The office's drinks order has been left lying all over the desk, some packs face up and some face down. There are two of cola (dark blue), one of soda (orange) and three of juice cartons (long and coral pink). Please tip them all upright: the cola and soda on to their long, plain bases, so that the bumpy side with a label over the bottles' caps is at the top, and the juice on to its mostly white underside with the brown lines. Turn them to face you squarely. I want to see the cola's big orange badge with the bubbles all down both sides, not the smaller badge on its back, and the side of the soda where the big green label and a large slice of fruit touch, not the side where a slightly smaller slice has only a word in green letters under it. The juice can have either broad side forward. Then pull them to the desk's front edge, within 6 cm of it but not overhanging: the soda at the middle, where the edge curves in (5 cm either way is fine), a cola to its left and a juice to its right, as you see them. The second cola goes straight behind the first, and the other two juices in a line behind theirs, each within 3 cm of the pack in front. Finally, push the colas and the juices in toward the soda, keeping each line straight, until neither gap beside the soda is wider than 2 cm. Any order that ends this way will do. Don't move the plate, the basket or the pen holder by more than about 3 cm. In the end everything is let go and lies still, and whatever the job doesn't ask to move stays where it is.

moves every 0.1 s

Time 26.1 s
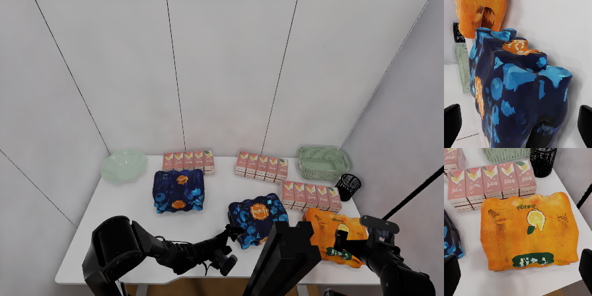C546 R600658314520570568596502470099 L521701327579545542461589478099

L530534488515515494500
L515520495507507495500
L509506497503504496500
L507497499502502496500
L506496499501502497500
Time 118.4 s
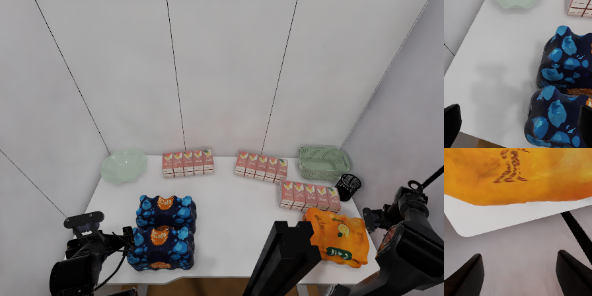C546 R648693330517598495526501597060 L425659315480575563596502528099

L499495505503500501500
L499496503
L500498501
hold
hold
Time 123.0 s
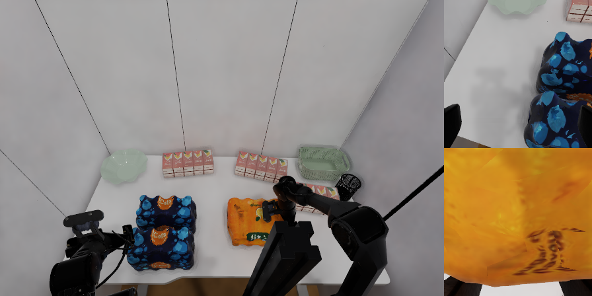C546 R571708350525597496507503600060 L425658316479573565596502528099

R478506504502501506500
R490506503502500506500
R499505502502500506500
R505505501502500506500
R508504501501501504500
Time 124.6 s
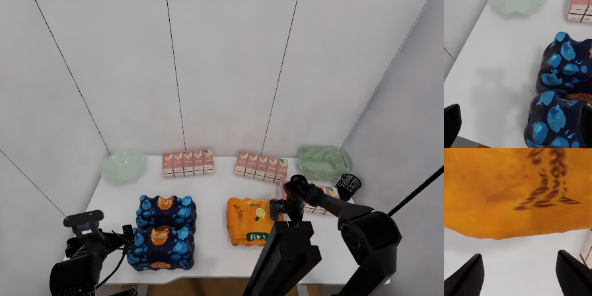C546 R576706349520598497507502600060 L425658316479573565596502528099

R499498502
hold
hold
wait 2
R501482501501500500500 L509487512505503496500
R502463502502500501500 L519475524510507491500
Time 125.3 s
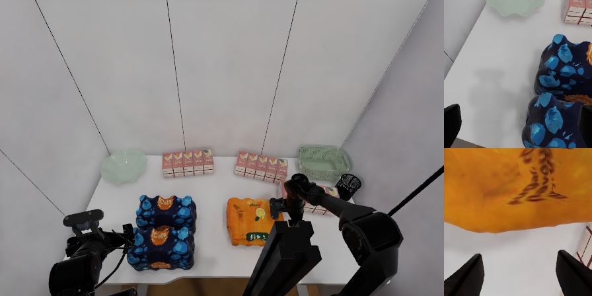C546 R575702350519598498508500600060 L426656317482572567596500527099

R512443496509511504540 L534459537515511485500
R522432489514522507540 L546449544518515480500
R530436479519535510525 L556444543518516475500
R533445474521543513506 L562444539516516472500
R532457469522546515500 L569449531512516468500
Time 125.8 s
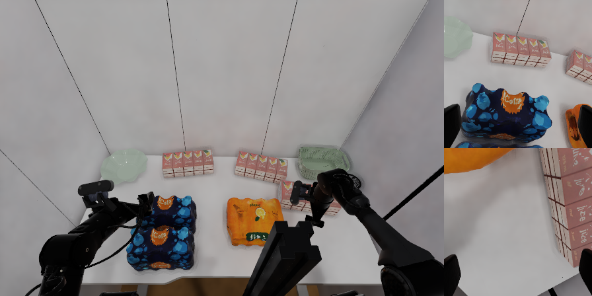C546 R586675344510598519546479586099 L448635333519554582594466500099

R530467465521547516500 L574454526509516466500
R526473463522547517500 L578466517504517464500
R524477463522547518500 L583474510500518462500
R519481464524546519500 L585491497494518460500
R516483465526545519500 L586506487488518458500
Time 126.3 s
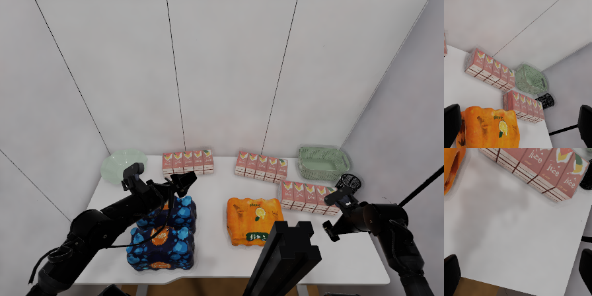C546 R596662327509589544592476530099 L481623336563530572561424478099

R513486466527544520500 L580522474482517459500
R511489467528543520500 L575528464478516461500
R507493474525535518500 L565540463476512467500
R504496482521528515500 L558549466475508473500
R503498492513517509500 L547563481480502485500
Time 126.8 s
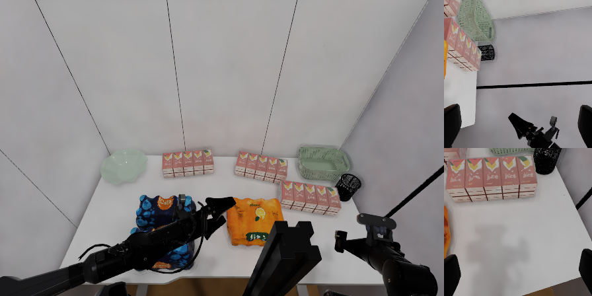C546 R600657313519573566597498475099 L510639322585514551516401501099

R501500500507508504500 L539572492485498494500
R500501504503502501500 L528579505493495504500
R501501505 L519582512498493509500
R501501505 L509583514501493513500
R501501505 L503584512503494515500
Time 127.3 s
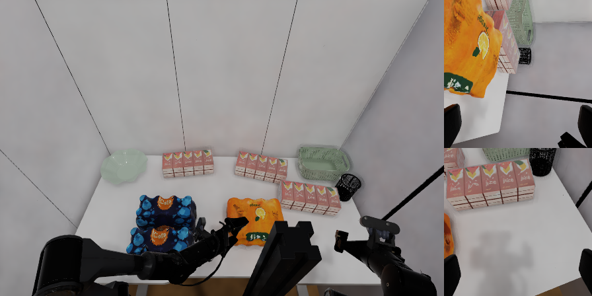C546 R600657313520571568596501471099 L520671325578526556523404513099

R501501504 L496585509504495515500
R501500502 L492585507504495515500
L493570504503497510500
L497555501502498505500
L499530499
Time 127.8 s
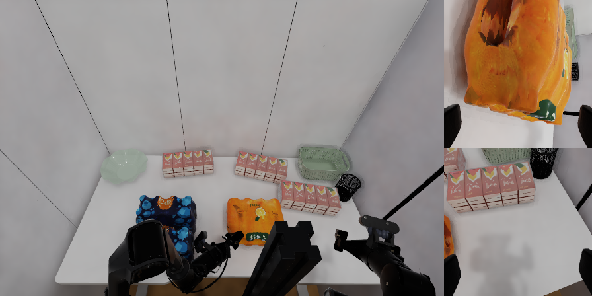C546 R600657314520570569596501471099 L517705330567538564540409512099

L500513497
L500504497
L500502497
L500502496
L500503496
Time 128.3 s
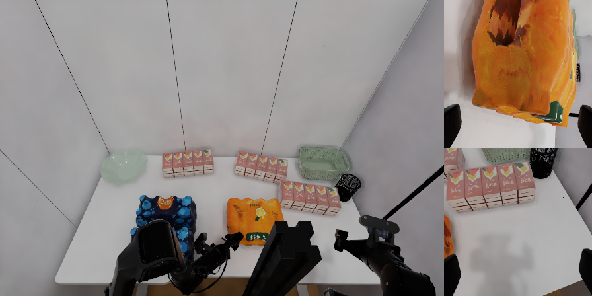C546 R600657314520570569596501471099 L517706330567538564540409512099

L500502497
L500501497
L500501497
L499501498
hold
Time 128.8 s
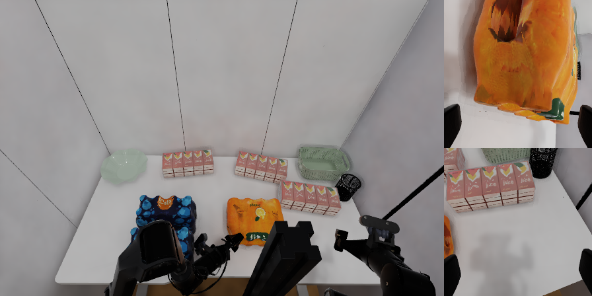C546 R600657314520570569596501471099 L517707329567538563540409512099

hold
hold
hold
L500503500499502500500
L501505501499503500500
L504505507
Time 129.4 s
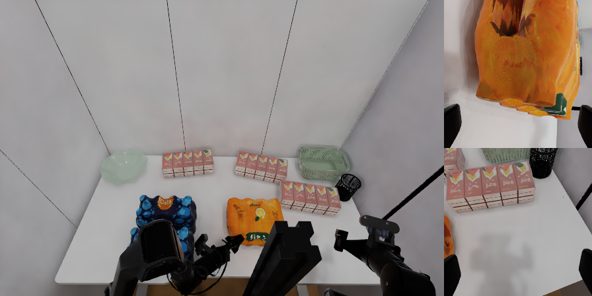C546 R600657314520570569596501471099 L518708328569539561541409511099

L506504513501499500500
L509501518502496499500
L510500520503495499500
L509499519503496500500
L507499519502497500500
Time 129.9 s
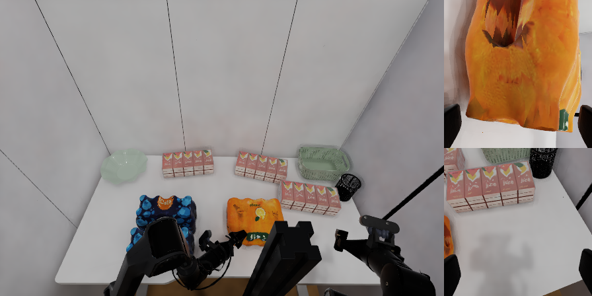C546 R600657314520570569596501471099 L521709333568536563539409510099

L504500514
L502500509
L501500505
L502500503
L502500503501500501460
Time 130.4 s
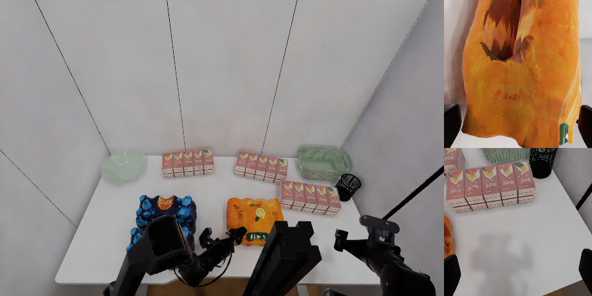C546 R600657314520570569596501471099 L521709336567537565539409511095

L502499503501500501460
L502497503501500500460
L502497503501500500460
L502497502501500500460
L502497502501500500460
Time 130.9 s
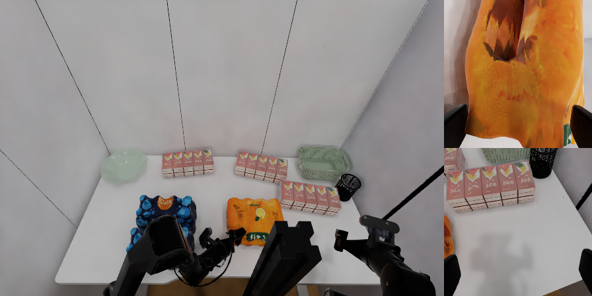C546 R600657314520570569596501471099 L521710336567537565540409512086

L502498501501500500460
L503489503502500497490
L503481504503499495490
L503477506499499495490
L502473508495498495490
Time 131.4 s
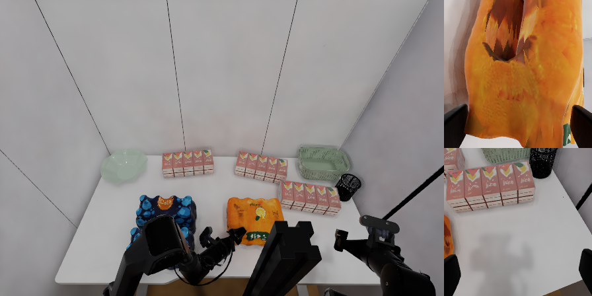C546 R600657314520570569596501471099 L521708336566540564540410515086

L502468511491498496490
L502466513488498496490
L501464516485497495490
L501464519484496495490
L500463522483494496490
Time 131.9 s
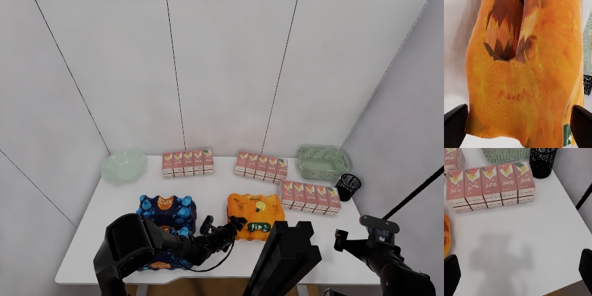C546 R600657314520570569596501471099 L522702340564553555541415534086

L500462525482493497490
L501463526482493499490
L502466526482492501490
L501470526481493501490
L501474526480494501490
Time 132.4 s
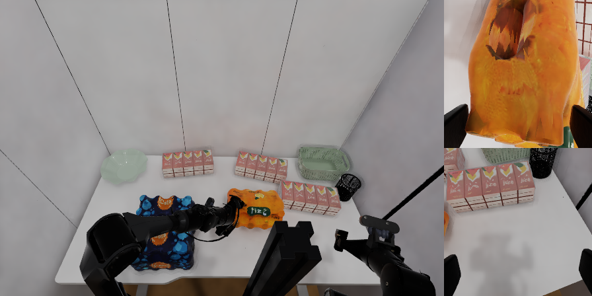C546 R600657314520570569596501471099 L521693350554573541542434562085

L502478525477499497490
L502482524473501494490
L503485524471503491490
L505486523469504489490
L506487522471503489490
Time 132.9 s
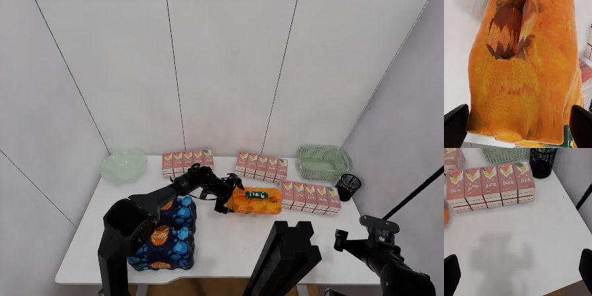C546 R600657314520570569596501471099 L520688362558580514542456580084

L506489520473502490490
L506491519477498496490
L506493519480496500490
L506494510487496501490
L505495502493496500490
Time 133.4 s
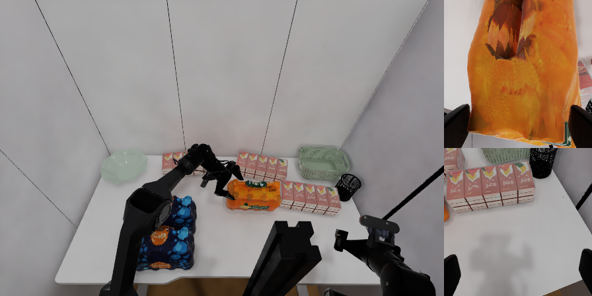C546 R600657314520570569596501471099 L521687373561579491540479589082

L505496497496497500518
L506496496496498499518
L506496496497498499514
L505501492496499500500
L504503487494501500500
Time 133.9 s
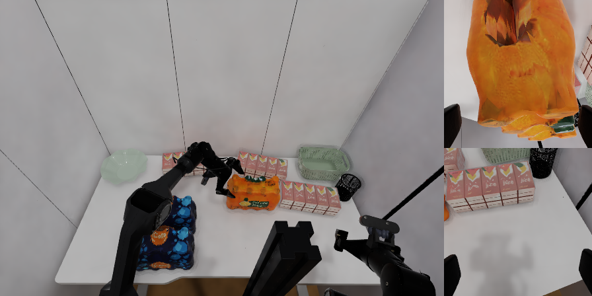C546 R600657314520570569596501471099 L521685376562578495535477591099

L504503486495502500500
L503503487496503500500
L503503488496503500500
L503503489497503501500
L502503490497503501500
L502503490497503501500
L502503490497503501500
L502503491497503501500
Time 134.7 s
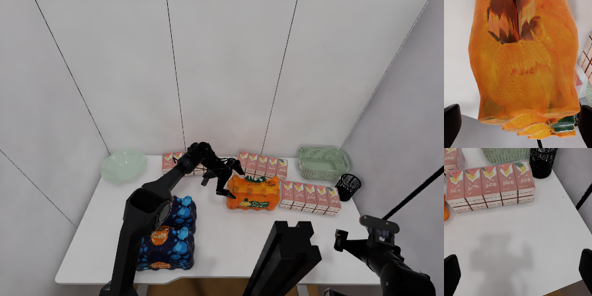C546 R600657314520570569596501471099 L521684375563578495535478591099

L501503491497503501500
L501503492497503501500
L500503493497502501500
L499503493497502501500
L499503494497502501500
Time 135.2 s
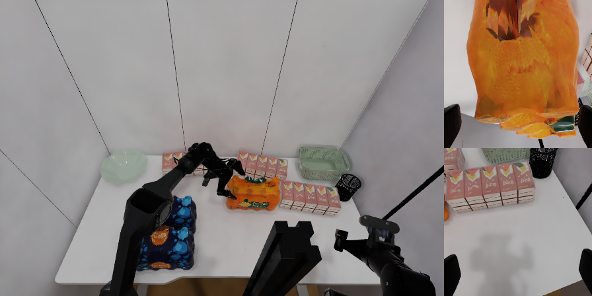C546 R600657314520570569596501471099 L522684374563578494535478591099

L498503494497502501500
L497503495497502501500
L497503495497502501500
L497502495498502501500
L497502495498502501500
L497502495498502501500
L497502495498502501500
L497502495
L497502495
R494489516496489497500 L496492510501499499500
R488478532492478494500 L496482525504496497500
R478470554489464489500 L487455522509494496500
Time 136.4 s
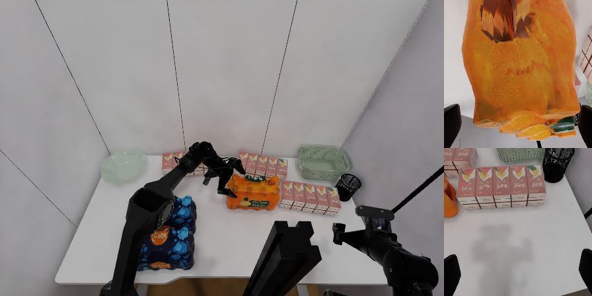C546 R598655319514572567598499481099 L523685376563577494535478591099

R472468568488456486500 L478427514513492495500
R463477576488451485500 L455414506521495498500
R456485577490450487500 L434416507527495502500
R448498574492451489500 L417433508531496508500
R444506571493453490500 L409444507533497512500
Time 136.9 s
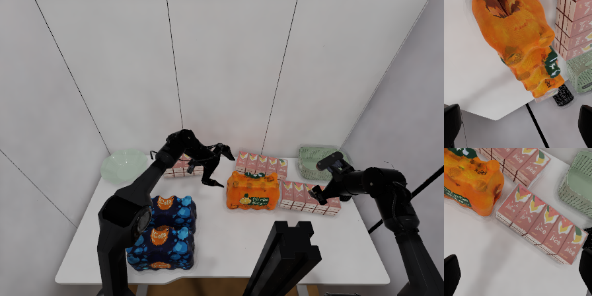C546 R582647354486584552584482552099 L506660373562578510538459583100

R439516565494454491500 L407452500534499515500
R436521560496455492500 L406455493534500517500
R433530551497457494500 L408461485534501520500
R431536545498458495500 L409464480534501522500
R431544536497460496500 L412470473532501525500
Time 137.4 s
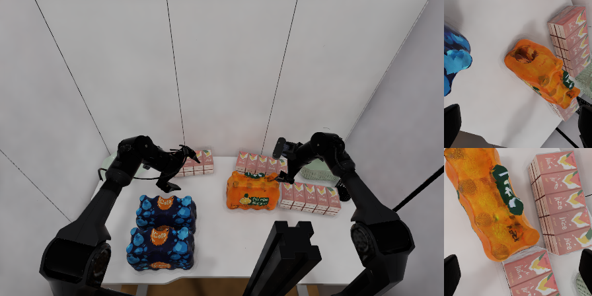C546 R555661380469590531536480591099 L474650361545584531559446560100

R432549530497461496500 L414474468532501526500
R451547516495472497500 L418481462530501529500
R470542506494481498500 L421485459529502531500
R487523500496490499500 L426491456527502534500
R495506499498495501500 L430496453526502537500
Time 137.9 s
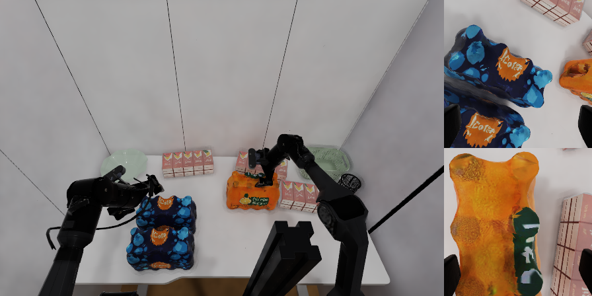C546 R540681387466593514504487599099 L446651337519585549584460538100

R498495498 L435504450522502540500
R499493498 L438509450520502542500
R499494498 L448506463518500537500
R499494498 L458501474516499531500
R500494498 L471490493516498520500
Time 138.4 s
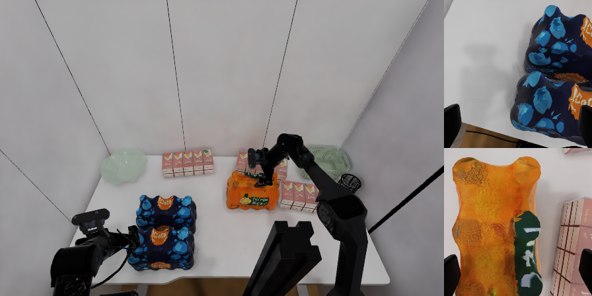C546 R539680386465593513503487599099 L429663314487582555597498526100

R500496499 L481482505515497512500
R501497499 L487477513516496507500
R501497500 L489475515516496505500
R501497500 L490475515516495505500
L490474516516496505500
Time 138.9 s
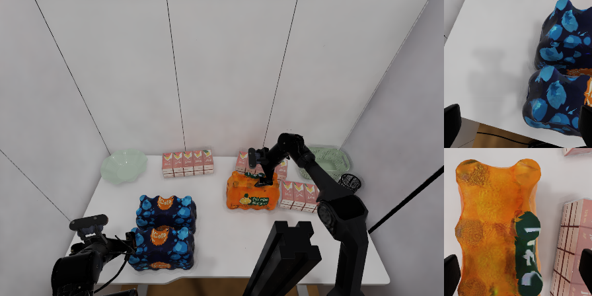C546 R539679386464593513502487599099 L427664312484582555597502526100

L492475517515497505500
L494477518515498504500
L495479518514499504500
L495481518513500504500
L495482518512500504500
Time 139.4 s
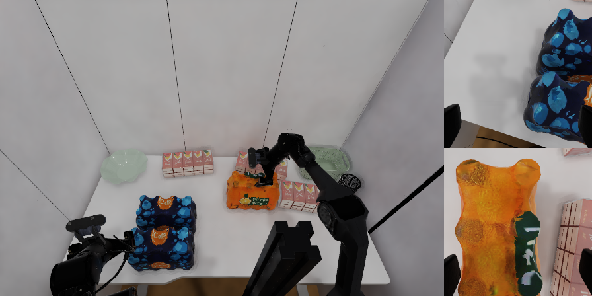C546 R539679386464593513503487599099 L426661312481579559596502528100

L495484516511500503500
L495487513509500503500
L496490510507499502500
L497493507505499502500
L497496504
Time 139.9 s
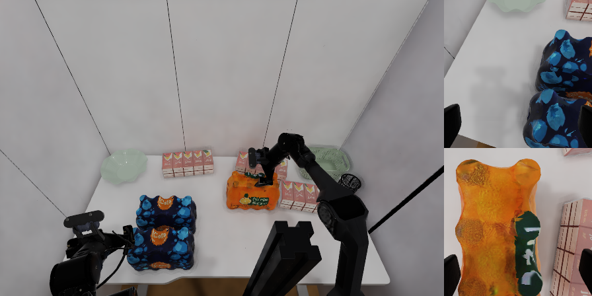C546 R539679386464593513503487599099 L425658316479573565596502529100

L499499502
hold
hold
hold
hold
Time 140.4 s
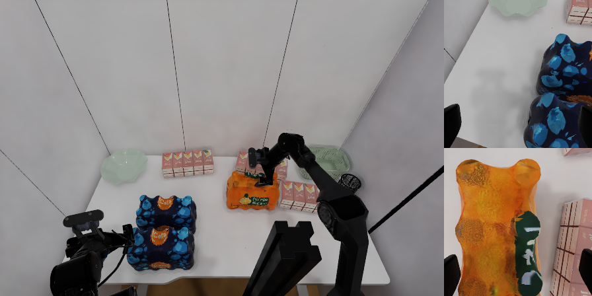C546 R539679386464593513503487599099 L425657316479572566596502529100

hold
hold
hold
hold
hold
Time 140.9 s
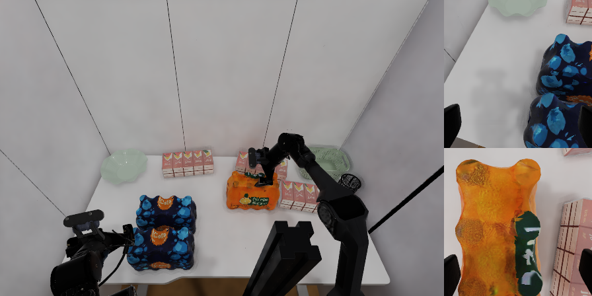C546 R539679386464593513503487599099 L425658316479572566596502529100

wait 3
R500509498499501499500
R499518495497501499500
R499526492495502498500
R498529493496502498500
R498526496497502498500
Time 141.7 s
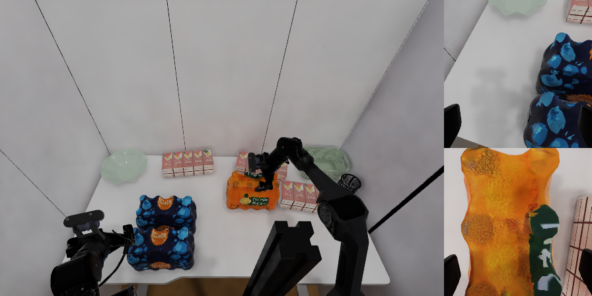C546 R540685383466594509503491600099 L425658316479572566596502529100

R497522497497501499500
R498516499
R498513499
R498511500
R498510500
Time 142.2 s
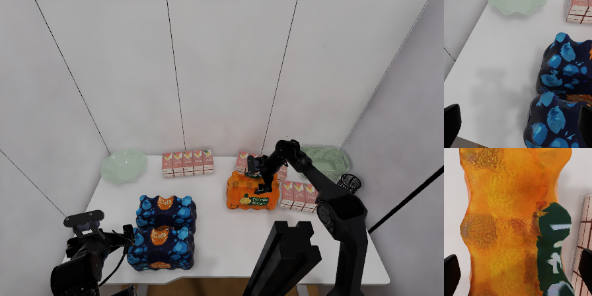C546 R540688383467594508504493600099 L425658316479573566596502529100

R498509500499501499460
R498508500499501499460
R498507500500501499460
R498506500500500499460
R498505500499500499460
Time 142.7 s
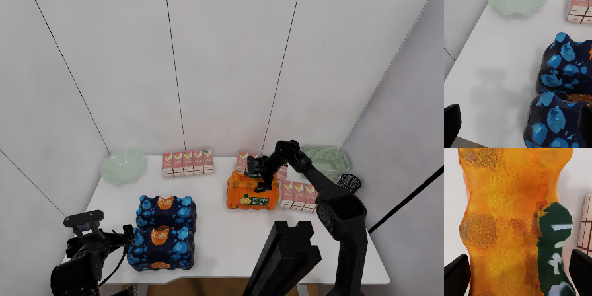C546 R540688383467594508504493600082 L425658316479573566596502529100

R498504500499500500460
R487503491500500500460
R476503482
R469504471
R463505461
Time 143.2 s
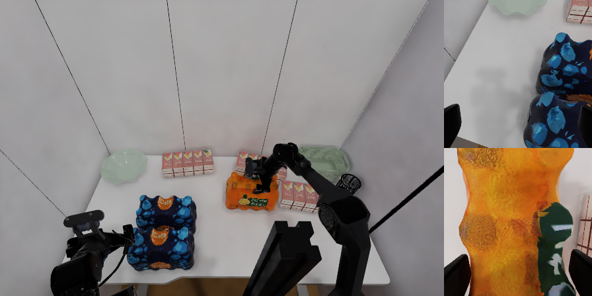C546 R538688380469594513507489599082 L425658316479573566596502529100

R464506462497498502490
R466507453495496502490
R470509445493495502490
R475509448492495502490
R475509442491495501490
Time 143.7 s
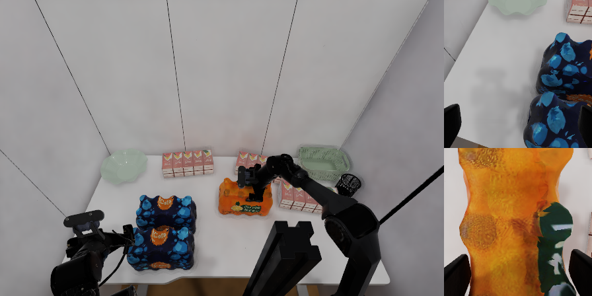C546 R530687372468593519506482598082 L425658316479573566596502529100

R476510436489495500490
R480510439489496500490
R480511436488495499490
R482511432487495499490
R486511439488496498490
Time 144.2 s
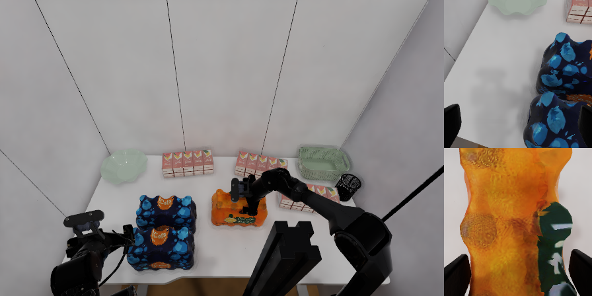C546 R523687360465592520504480598082 L425658316479573566596502529100

R487512436487496497490
R487511434488496497490
R491511441489496496490
R488511440489496496490
R486510440489497496490
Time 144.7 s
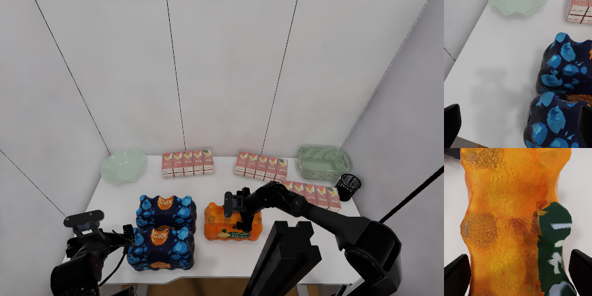C546 R516687344464591518503482598081 L425658316479573566596502529100

R488510445490497495490
R488510448490497495490
R490509452491497496490
R493509457492497496490
R497509464492497495490
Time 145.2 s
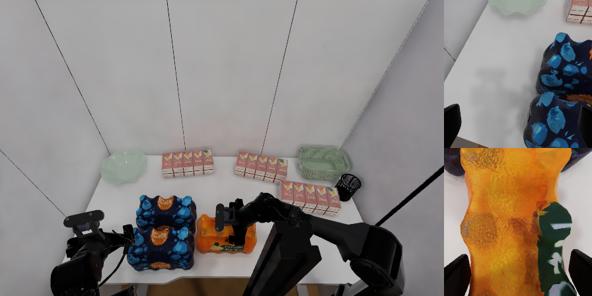C546 R510688334463592516503484599081 L425658316479573566596502529100

R498508467492497495490
R498508468493497495490
R499508470493497495490
R500508471493496495490
R500508471493496496490
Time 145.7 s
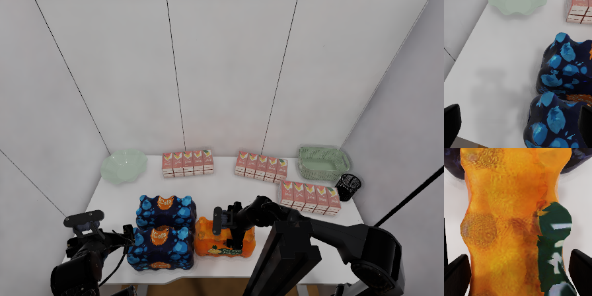C546 R509688331464592516505485599081 L425658316479573566596502529100

R501508474493495496490
R502508477493495496490
R504507480493495496490
R504507481493495496490
R504507481493495496490
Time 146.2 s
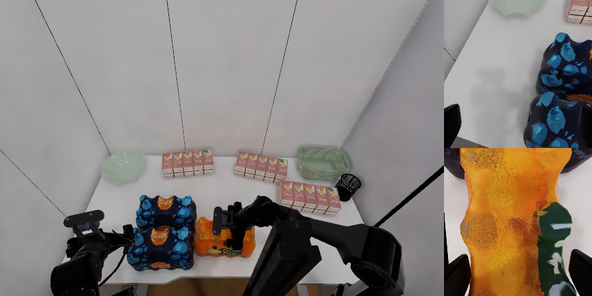C546 R509688331464592515505485599081 L425658316479573566596502529100

R504507480493495496490
R504507480493495496490
R504507480493495496490
R504507480494495496490
R504507480494495496490
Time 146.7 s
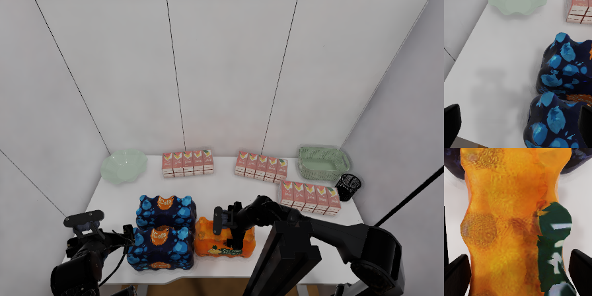C546 R509688331464592515505486599081 L425658316479573566596502529100

R504507480494496496490
R504507481494496496490
R504507481494496496490
R504507481494496496490
R504507481494496496490
R504507481494496496490
R504507481494496496490
R504507481494496496490
R504508481494496496490
R514510487497498498490
R525513493501500500490
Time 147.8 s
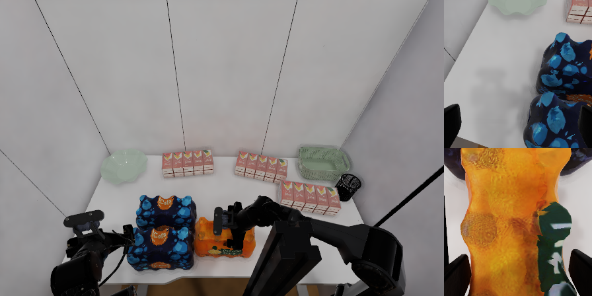C546 R509688331461591516504485599081 L425658316479573566596502529100

R537512490
R550513488498501497490
R554514487496501493490
R533512484496500491490
R508508481497498491490
